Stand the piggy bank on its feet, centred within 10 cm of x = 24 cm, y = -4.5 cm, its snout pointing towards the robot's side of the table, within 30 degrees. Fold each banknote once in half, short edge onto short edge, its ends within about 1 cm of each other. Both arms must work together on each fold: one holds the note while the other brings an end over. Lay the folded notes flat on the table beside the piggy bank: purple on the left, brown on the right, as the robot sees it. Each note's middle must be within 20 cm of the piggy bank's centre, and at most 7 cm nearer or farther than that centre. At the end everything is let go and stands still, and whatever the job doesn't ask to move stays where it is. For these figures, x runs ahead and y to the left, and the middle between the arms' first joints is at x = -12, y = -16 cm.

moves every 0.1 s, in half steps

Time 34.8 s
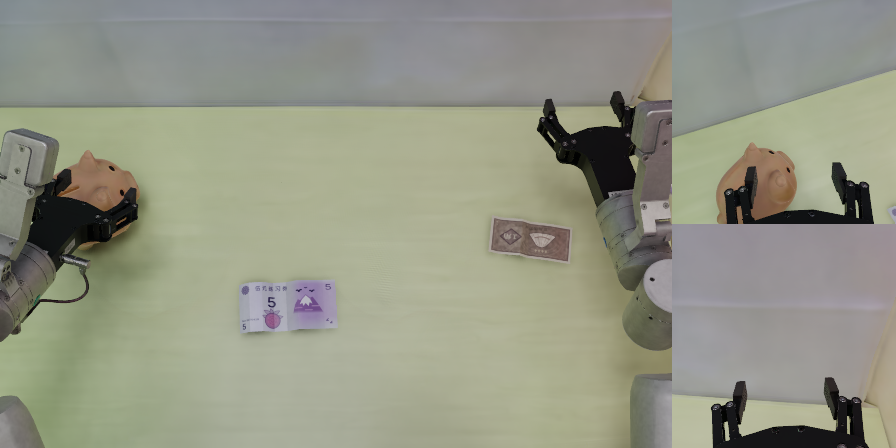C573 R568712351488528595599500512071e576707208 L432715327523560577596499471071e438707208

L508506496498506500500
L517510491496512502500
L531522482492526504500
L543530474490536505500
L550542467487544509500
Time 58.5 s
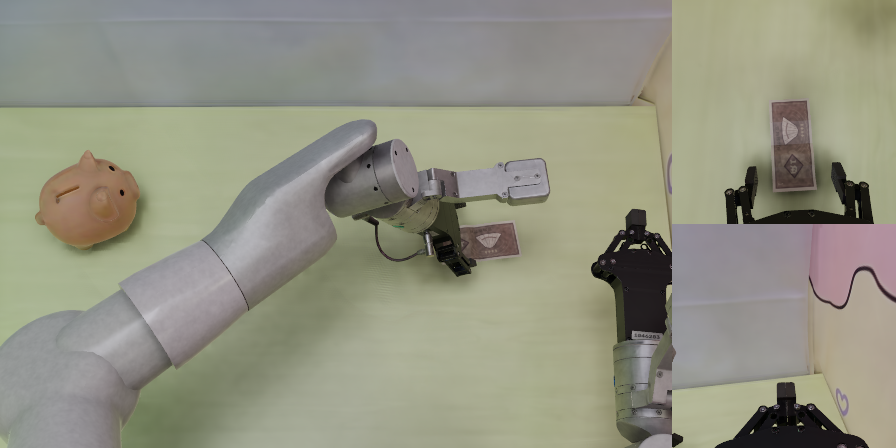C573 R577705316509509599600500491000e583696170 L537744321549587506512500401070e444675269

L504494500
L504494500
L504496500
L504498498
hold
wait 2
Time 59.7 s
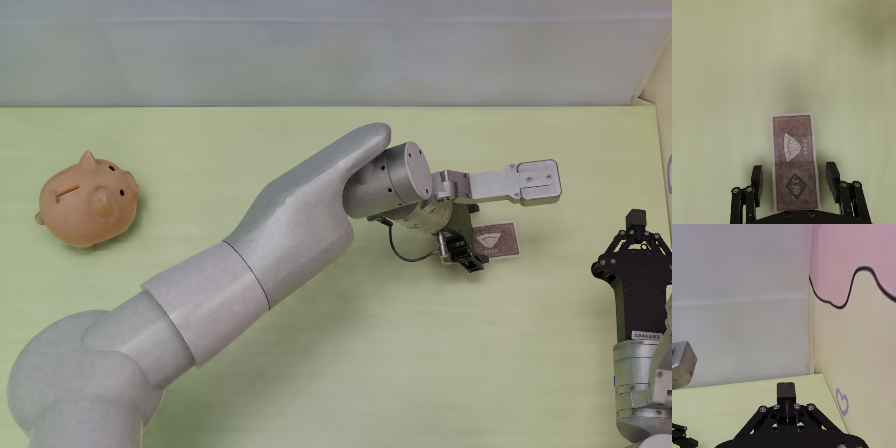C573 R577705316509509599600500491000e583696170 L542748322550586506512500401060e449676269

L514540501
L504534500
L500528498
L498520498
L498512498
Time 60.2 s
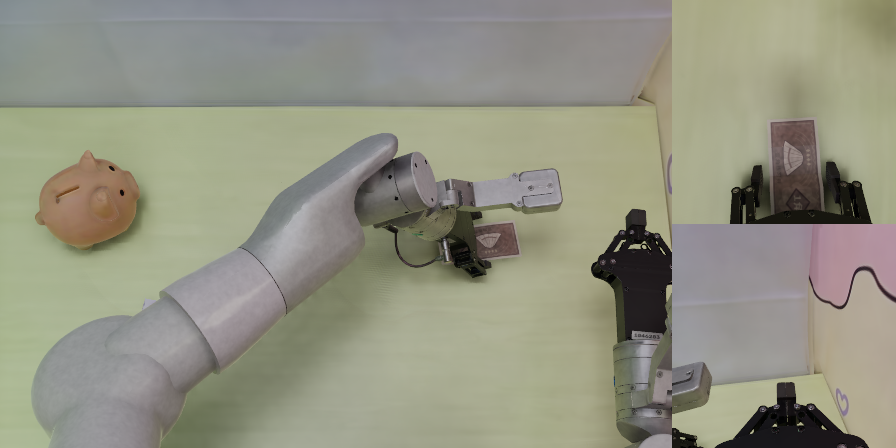C573 R577705316509509599600500491000e583696170 L544755322550586506512500401060e454677268

L498506500
L498504500
L498504498500498500486
L498504498500498500486
L498504498500500500491
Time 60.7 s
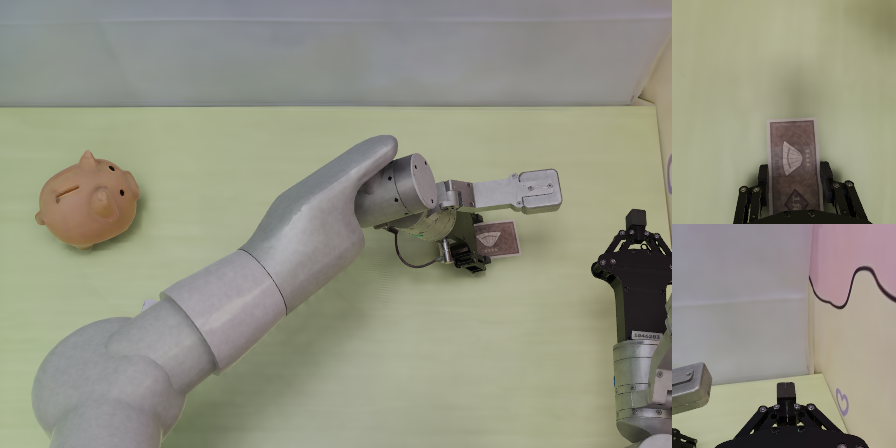C573 R577705316509509599600500491000e583696170 L544755323550586507513500401048e454678268

L498504498
L498504498
L498504498
hold
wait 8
L496496498
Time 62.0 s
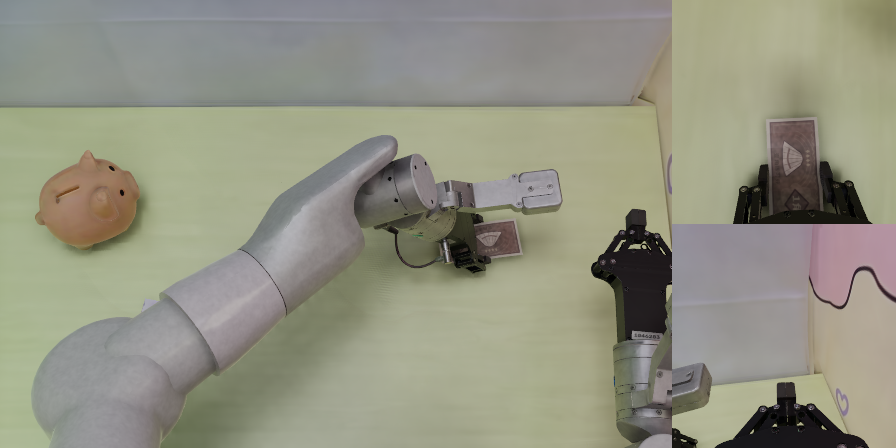C573 R577705316509509599600500491000e583696170 L544755322550586507513500401048e453677268

L496488498
R486502497500496500500 L484470497500504500500
R474502497500494500500 L476452495500506498500
R444506493500486500500 L456436496502510500500
R420508492500480500500 L443426489502516498500
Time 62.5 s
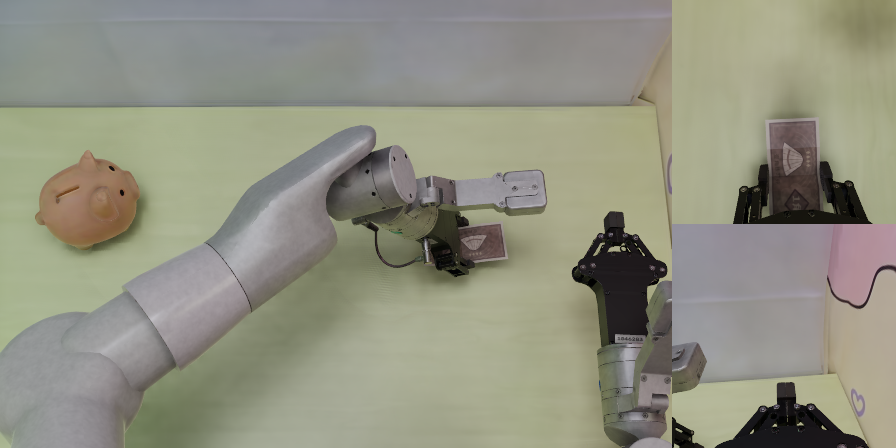C573 R569706315502509600600500498000e584696170 L536746319550587502506499400048e443674268

R400514489500474500500 L429422488504518498500
R389514486500470502500 L419424486504520500500
R385516486500468502500 L419424484502520500500
R385512488502470500500 L419424486502520500500
R385514488500470500500 L431432488504518498500
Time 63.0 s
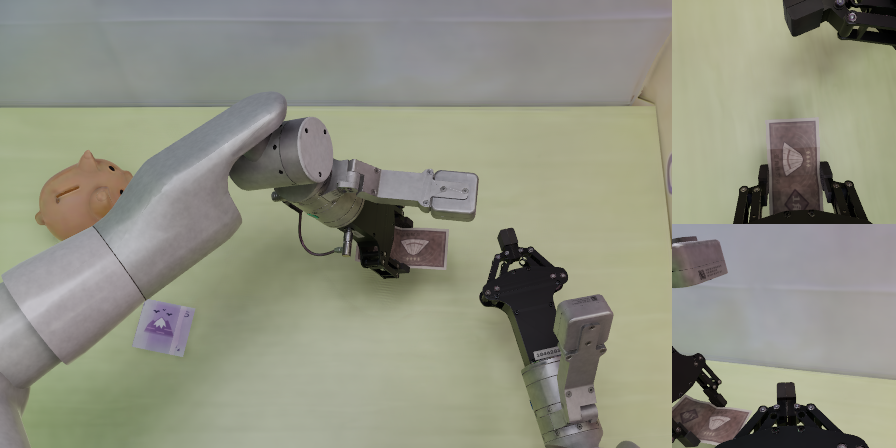C573 R540710311475509597597500525000e585697173 L515728313550587493488499401048e423664267

R382512490500468500500 L440442491504514498500
R398510490500472500500 L458458494502510500500
R412508493500478500500 L474468499502506500500
R438506495502484500500 L490480499
R458502498502490500500 L500490502
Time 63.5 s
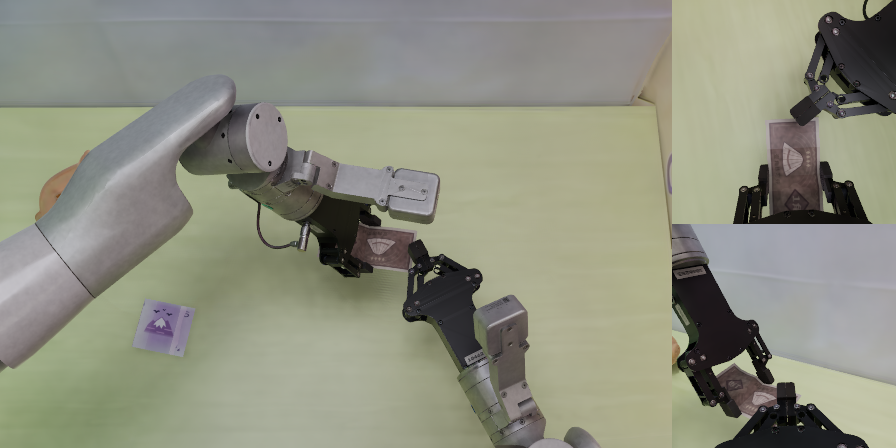C573 R518712309456508589590500544000e585700179 L507721311549587490482499402048e416658265

R480502499 L504492502
R492500500 L504492502e498486504
L504492502e498488504
L502494506
L502496502
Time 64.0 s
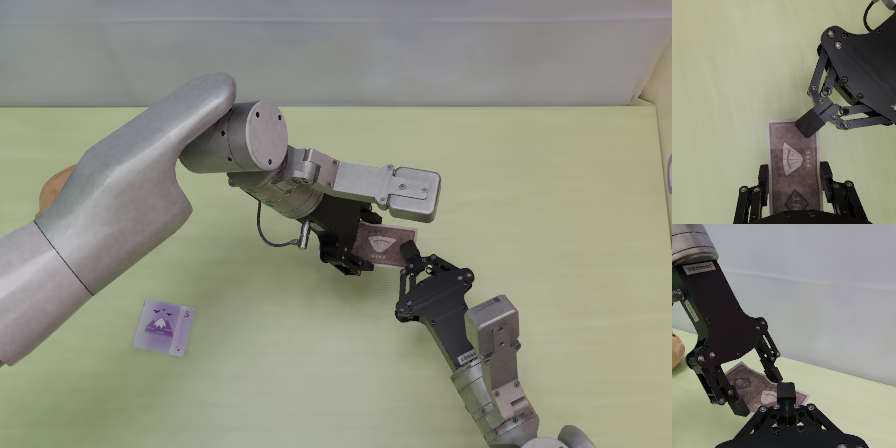C573 R516712309455508589589500545000e585700179 L507721312549587491482500402048e416657266

hold
hold
hold
hold
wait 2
R496512500498498500500
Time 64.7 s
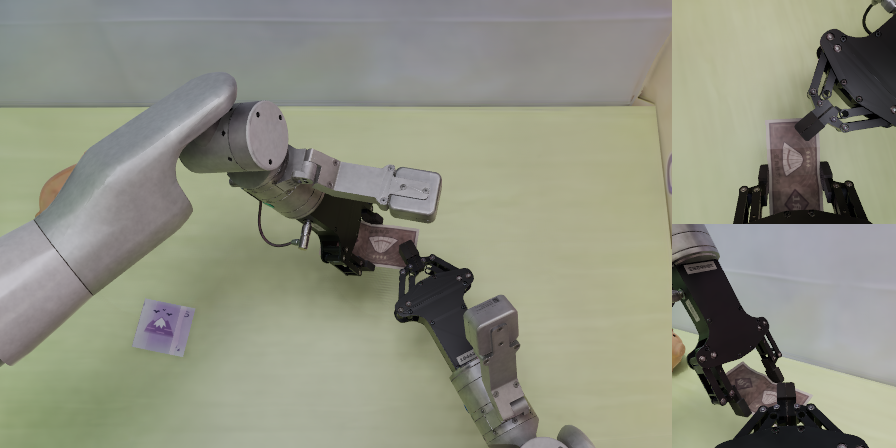C573 R516713309455509589589500545000e584700180 L507720312549587490482500402048e416657266

R494524500
R496540502
R496550502
R492556502
R486554503
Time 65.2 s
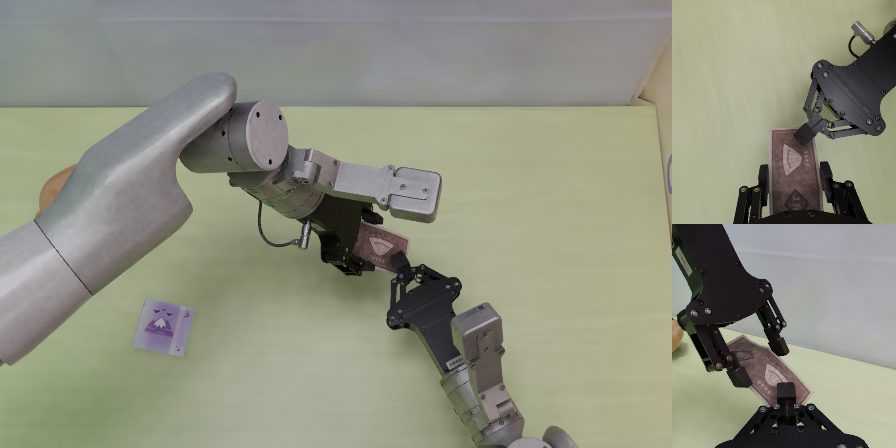C573 R514724309454509588589500546000e582702181 L507720312549587490482500402048e416657266

R474544505
R466536508
R455520512
R449508513
R449488511
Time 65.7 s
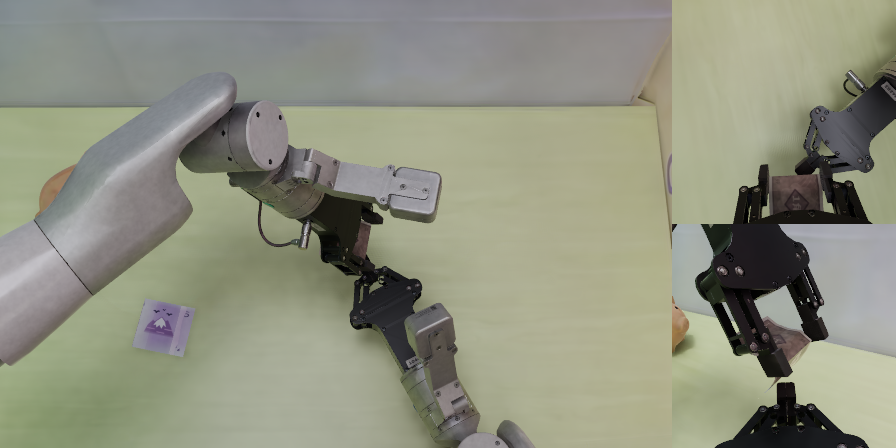C573 R503731311454509588589500546000e575705186 L507720312549587490482500402048e416657266

R453478511
R465474510
R478474507e507504520
R492482504e515502515
R500492502
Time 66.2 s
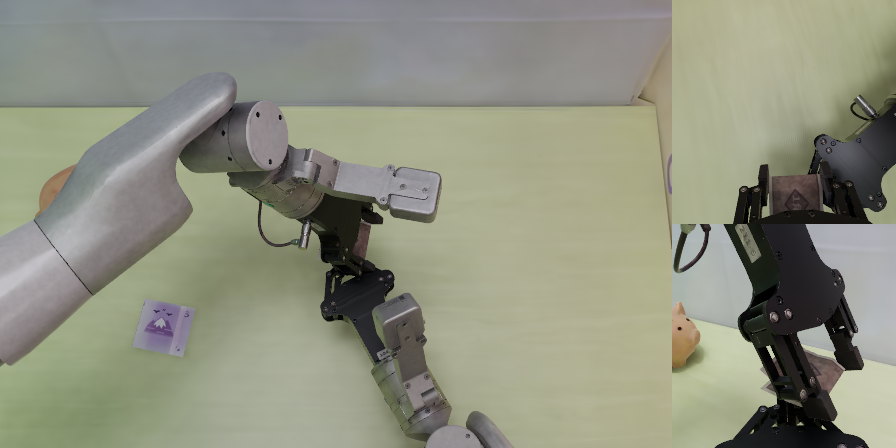C573 R497727312454509588589500546000e573706189 L507720312549587490482500402048e416657266

R502498502
hold
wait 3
R504500492
R507500486
R515502477500504500500
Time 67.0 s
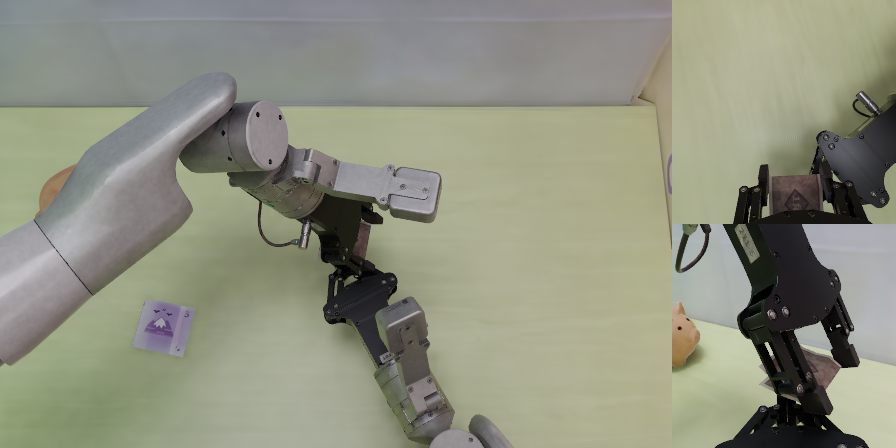C573 R498727311455509589589500545000e575705188 L507720312549587490482500402048e416657266

R522502469
R540498470498508500500e530486470 L504510492e498490502
R559494475498514500500e530482466 L509522484e498496500
R577486486498518500500 L514544469
R594478499498522500500 L520562455
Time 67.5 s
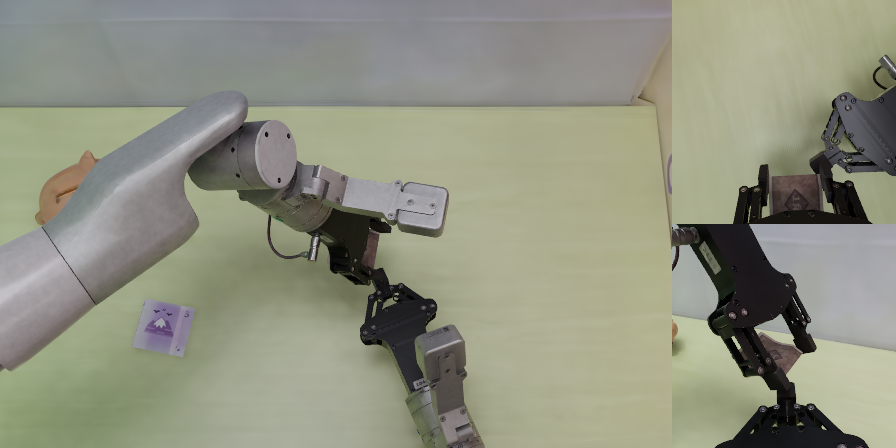C573 R512726306466511593594500535000e580701180 L510725309550586492482501402048e416658265

R606462512502526500540 L523588437
R604464510500526500540 L532596428498504502500
R604478506496526500540 L532588434
R604476508496524500540 L527582443
R602476508496524498529 L518564461e513544481
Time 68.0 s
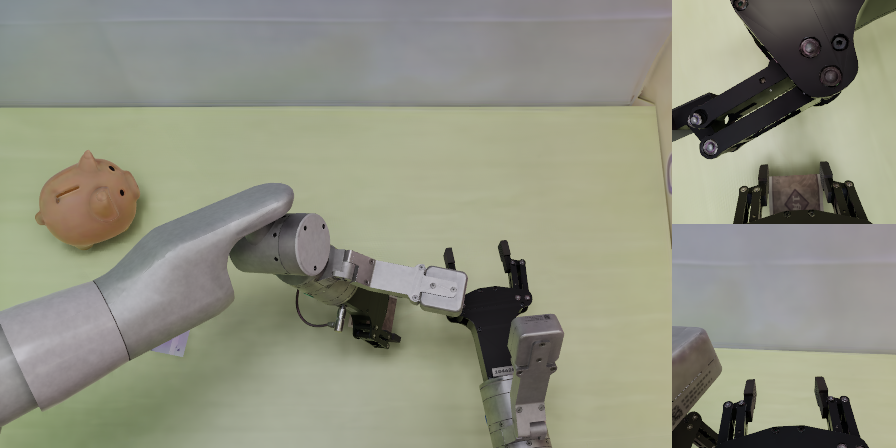C573 R539718309488512599599501512060e583697173 L516747295549587491481501402048e418669262

R602474508498524498516 L512550473e511536483
R588478505498520500500 L507530484
R576482504498518500500 L504518494
R552488503500514500500 L502508498500500500511
R534492502500508500500 L502504496500500500511
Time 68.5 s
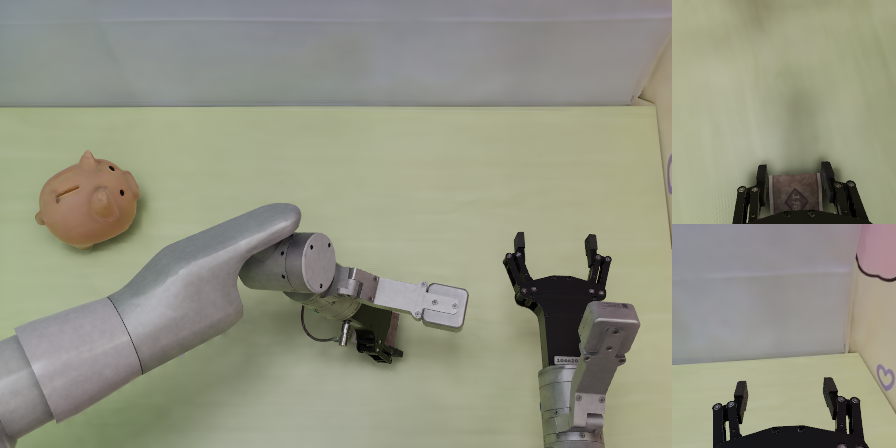C573 R558713311504514599600501496070e584696170 L517753293549587491481500402054e420673260

R518496501 L500494496500500500508
R506496498 L500484496
L496476500502512506475
L492470502505522514475
L486478505513538527484
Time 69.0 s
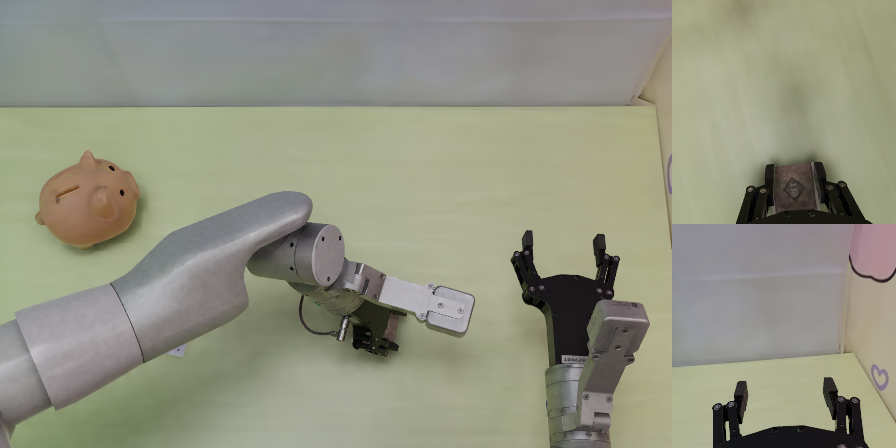C573 R559713311505514599600501495070e584695170 L515749293540591488469501405036e422668264

L480488505516552537500
L481496509522558537500
L483502509526560537500
L488516503524550531500
L496524502521542523500
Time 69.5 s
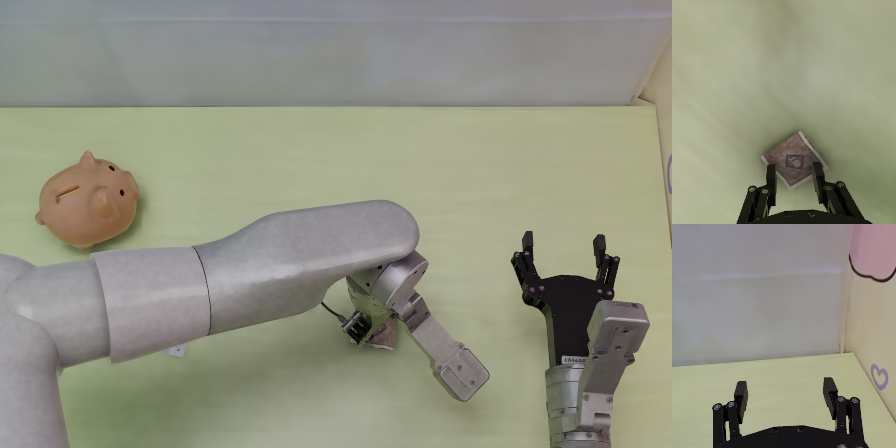C573 R559713311505514599600501495070e584695170 L510751294505600497428501431034e436657275

L498532498511526515500
L502532498506512506500e528492508
L500524498e516492505
L498512500
L500506500
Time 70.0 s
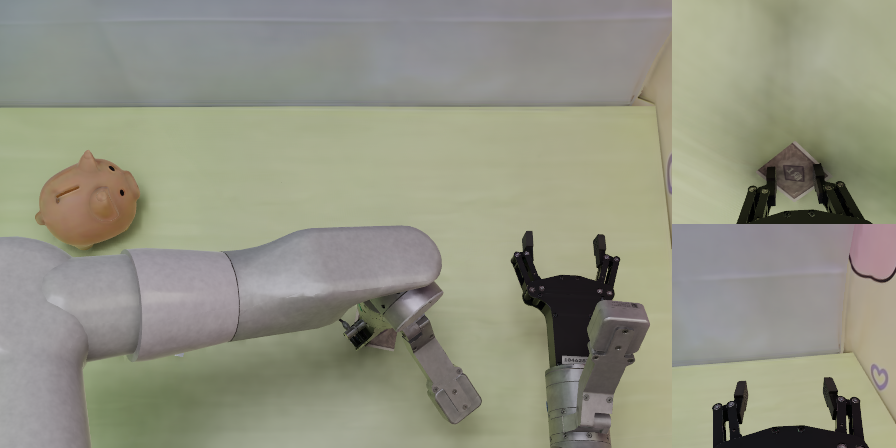C573 R559713311505514599600501495070e584695170 L510756294500600501422500437034e441655277

hold
L500488500
L500474500e500470508
L500462500e498462508
L500462504
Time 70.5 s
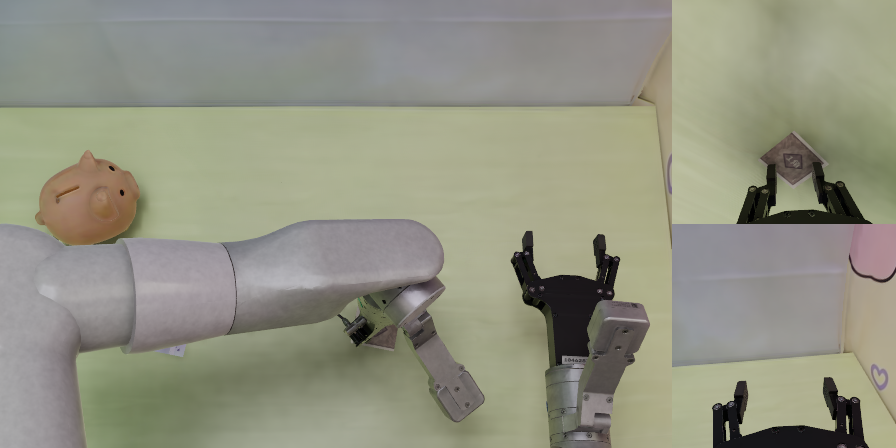C573 R559713311505514599600501495070e584695170 L510751294500600501422500437034e441651278

L500478498
L502492498
hold
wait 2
L490494503
L479490511
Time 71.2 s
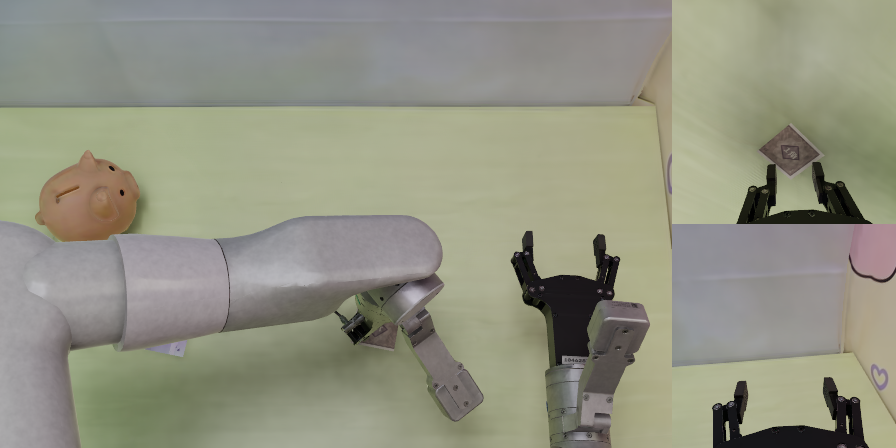C573 R559713311505514599600501495070e584695170 L509748295500600501422500438034e439648278

L459482524500500500537
L444474531498502500537
L423466544500502500525e449454489
L413460551500502500507e445448485
L407458557502502502500
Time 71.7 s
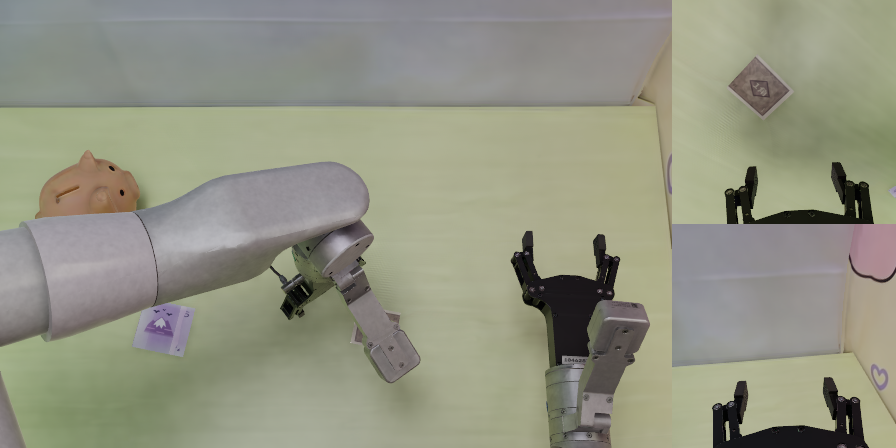C573 R559713311505514599600501495070e584695170 L491740304500600499420500440070e427640275

L407460555502502502500
L407460553500502502500
L407458555500502502500
L407458555
L405458555502502500500
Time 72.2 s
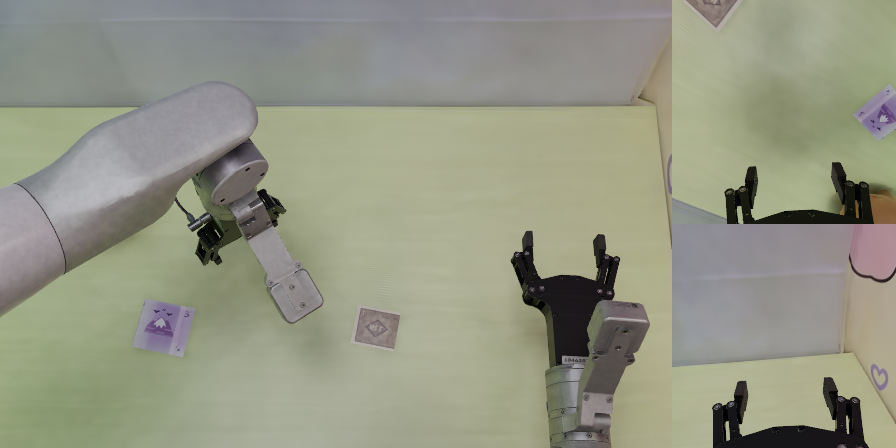C573 R559713311505514599600501495070e584695170 L468730317500600499418499443070e416633269

L405460555e477466483
L405460555500502502500e487466487
L405462557
L405470555502500502500
L403478553500502500500
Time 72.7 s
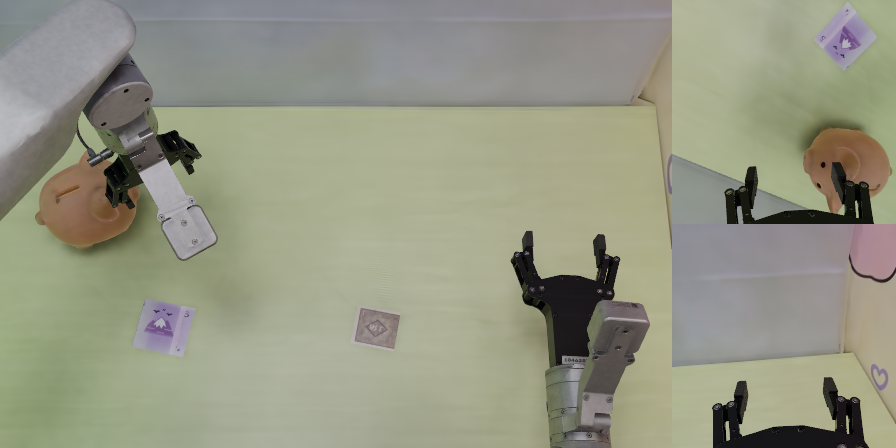C573 R559713311505514599600501495070e584695170 L444721331499600499416499446070e412628267

L401484555
L413492547500500502500
L428498538e525502517
L448500527e525498515
L461498520500500504500
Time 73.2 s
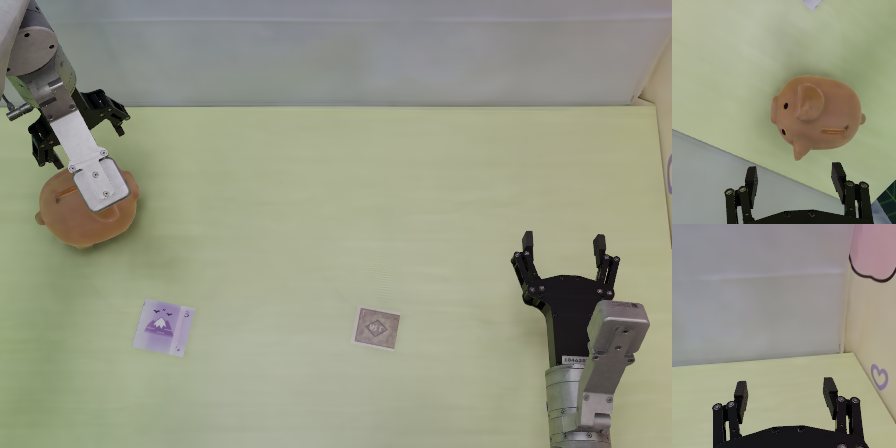C573 R559713311505514599600501495070e584695170 L425718341499600499416498446070e416629269

L483500511
L496504502
hold
hold
L500510498498504502500
L498516496496506506500
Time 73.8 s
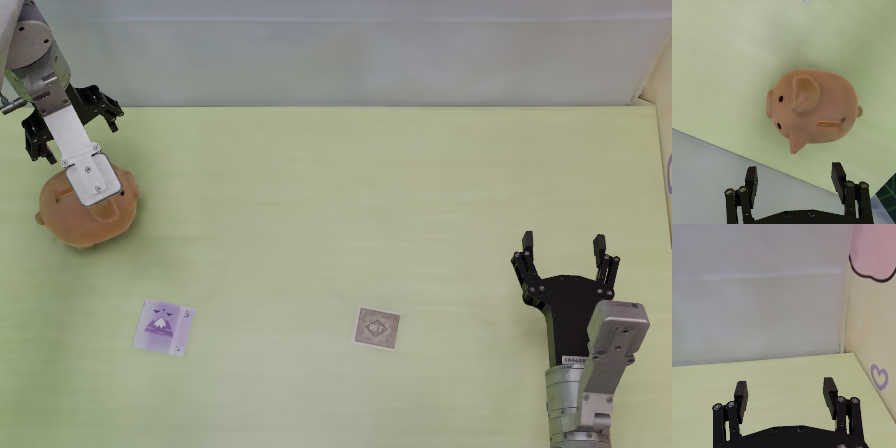C573 R559713311505514599600501495070e584695170 L424719342497600498415496448070e418630270

L496528496493506512472
L494536496493508514472
L496544496493508512482
L494546496493508510500
L496540496496504506500
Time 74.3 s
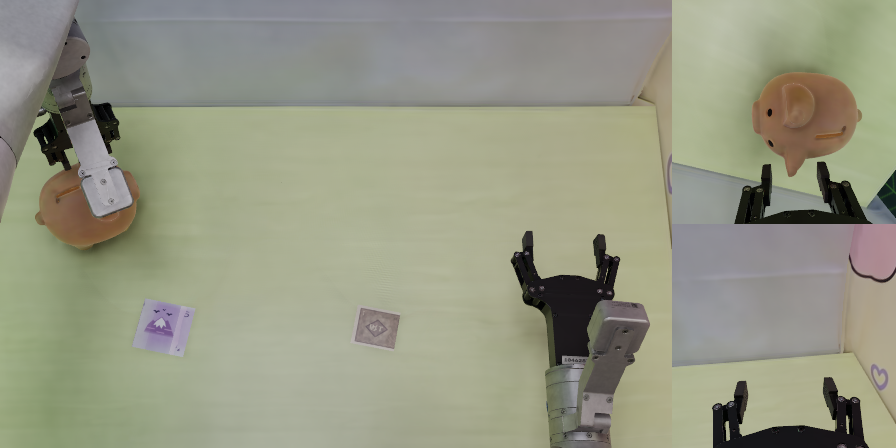C573 R559713311505514599600501495070e584695170 L423729341487599493412486454043e424635274

L496532496
L496522498
L496514498
L498506498500500502460
L498504498500500502460
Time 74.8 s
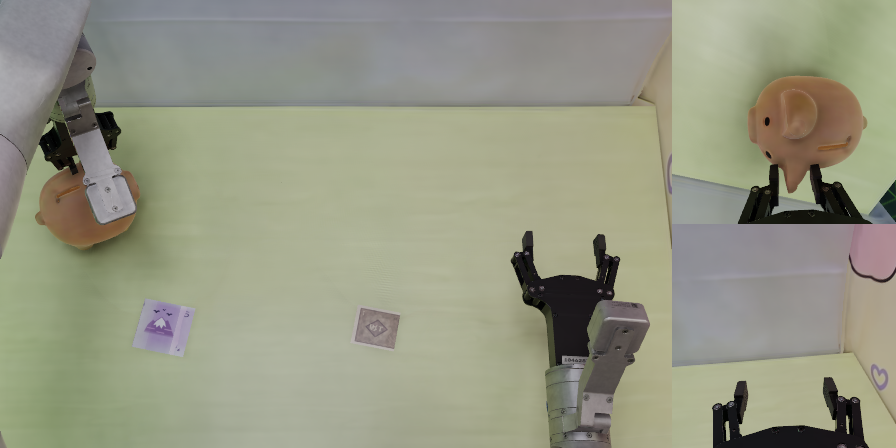C573 R559713311505514599600501495070e584695170 L422732341486599493413485454026e425638274

L502502498500502500472
L502502500500502500480
L502502498500500500480
L502502498500500500480
hold
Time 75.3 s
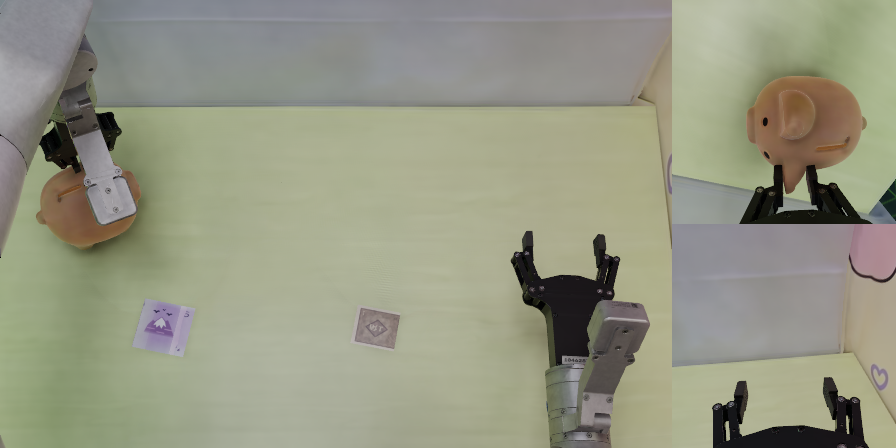C573 R559713311505514599600501495070e584695170 L422732341486599493413484454022e425637274

hold
L500496500
L500488500
L500474500
L496460504
L496464504
L498472504
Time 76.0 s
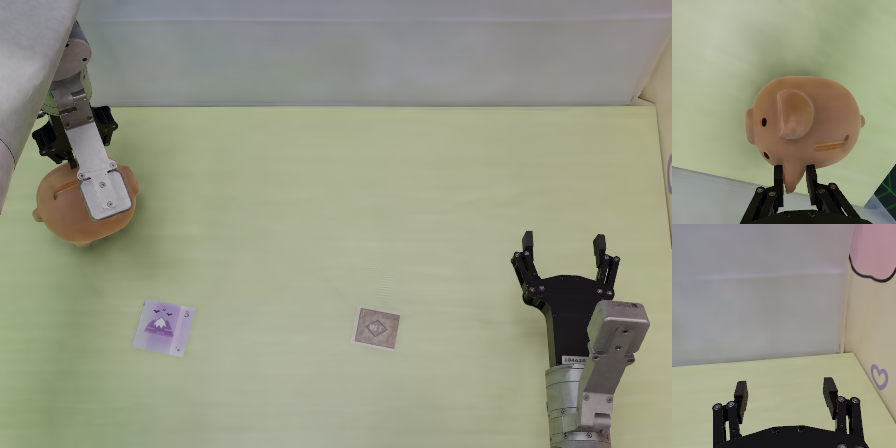C573 R559713311505514599600501495070e584695170 L422727340486599492412484455021e423634274

L498484504
L498492504
L498494502
L498494504
L498494504
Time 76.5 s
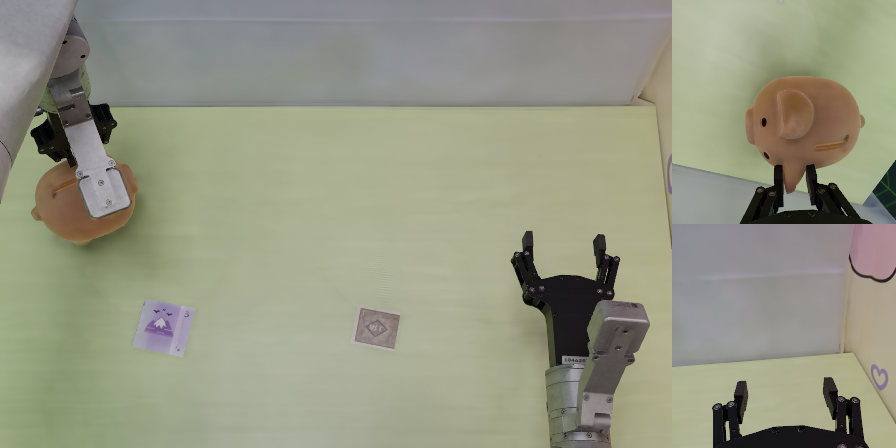C573 R559713311505514599600501495070e584695170 L422726340486599493412485455021e423633273

L498496504
L498496502
hold
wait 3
L510500495500506500490
L521498489500514500490
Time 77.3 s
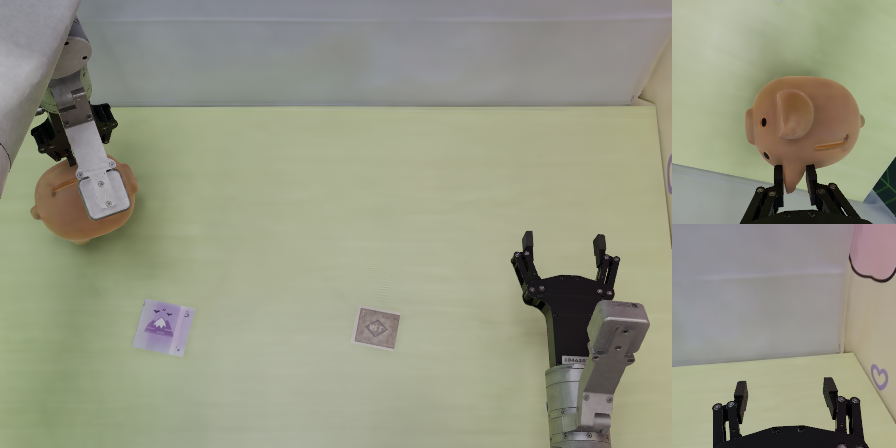C573 R559713311505514599600501495070e584695170 L423725340486599493411484457021e422632273

L541496478500528500490
L554496469500540500490
L572496460498550500490
L579496452498556500490
L585498447498560498490
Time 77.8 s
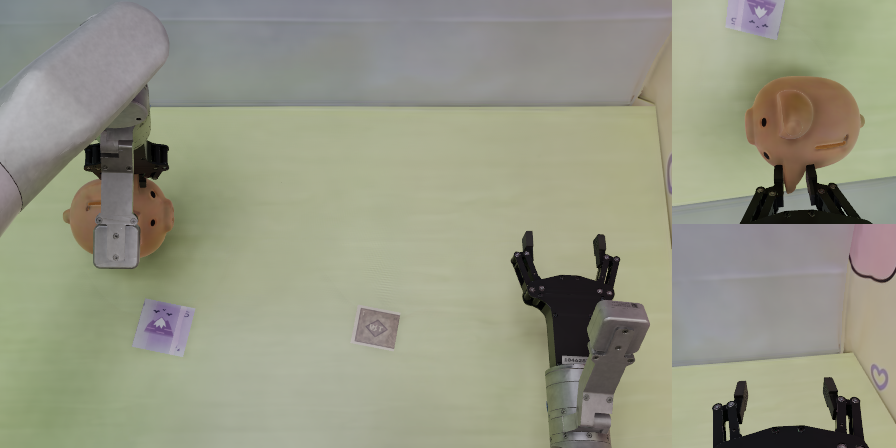C573 R559713311505514599600501495070e584695170 L439724331483599500402483498021e418626270

L581498444498560498490
L579500442500560500490
L577500440500558500490
L578502436498558498490
L573502438498560500490
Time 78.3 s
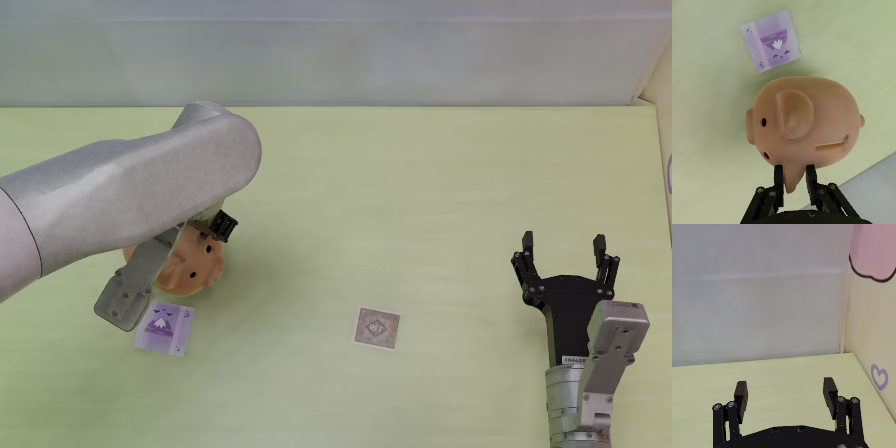C573 R559713311505514599600501495070e584695170 L459724317485598510415482550021e415625268

L572506436498560500490
L570508434498558500490
L566508431498558500490e512494507
L566508431498560500490e518488509
L558506435500558500490
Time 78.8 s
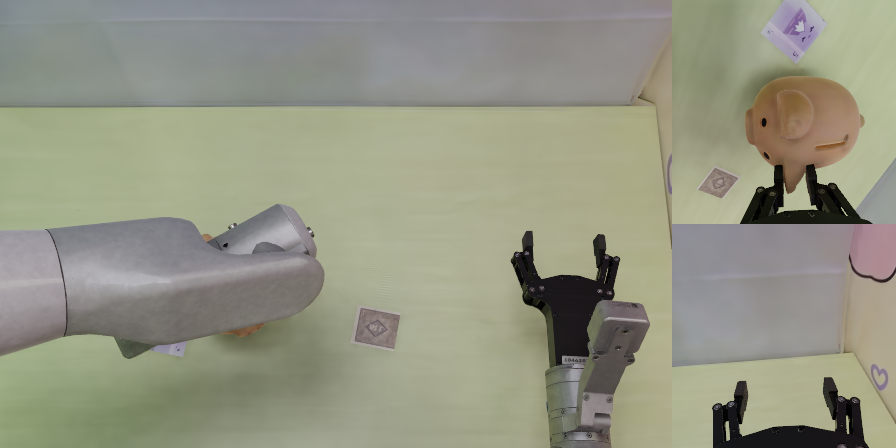C573 R559713311505514599600501495070e584695170 L476725301492598517455481587021e417625269

L556510435498556500490
L545516442498546500490e525492513
L537520454498538500490e533478516
L517520475500524502490
L509522484498512502490
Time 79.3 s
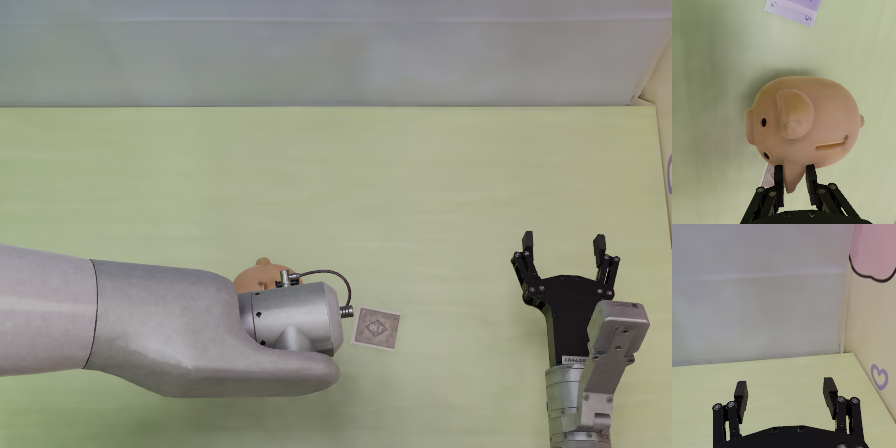C573 R559713311505514599600501495070e584695170 L486729291498598519486481597021e422624272

L503520490e528478510
L500514494e530468508
L494504504502500502523
L496502502502498502523
L498500498500500502518e512486503
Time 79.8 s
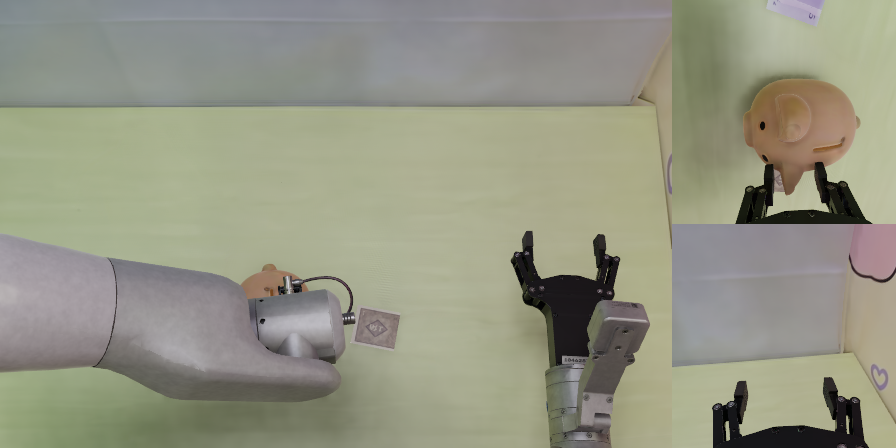C573 R559713311505514599600501495070e584695170 L486732290498598519487481597040e426620273

Le512486501
hold
hold
hold
hold
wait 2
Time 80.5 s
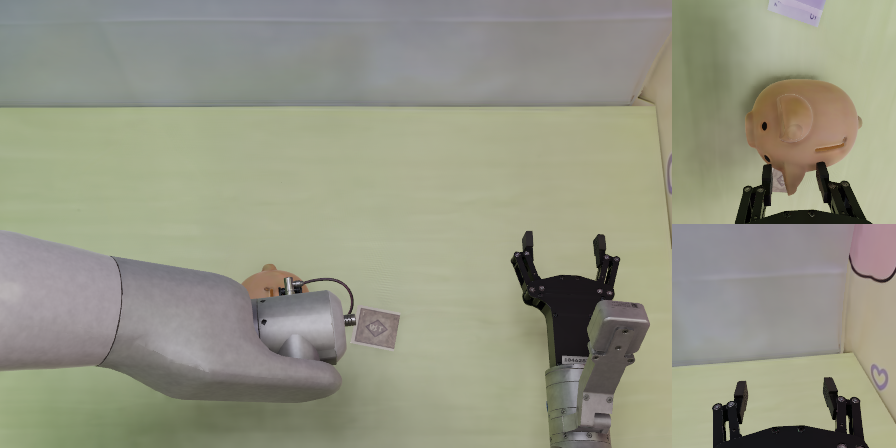C573 R559713311505514599600501495070e584695170 L486732290497598519488481597042e427619273

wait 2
L500494498
L500488498
L498474498
L494464498e497458486
L478450501500500498529e484444471
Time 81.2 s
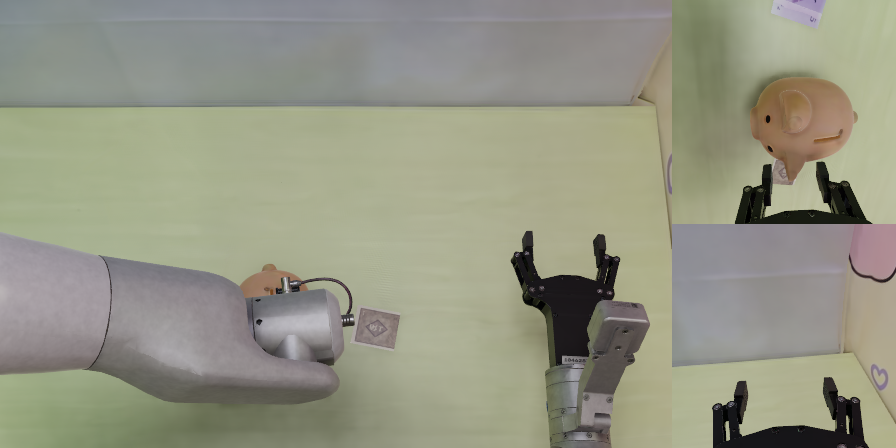C573 R559713311505514599600501495070e584695170 L485726288498598518488482598047e425613270

L464440504502500500529
L446434507502498500518
L435434508
L435444510
L443452511
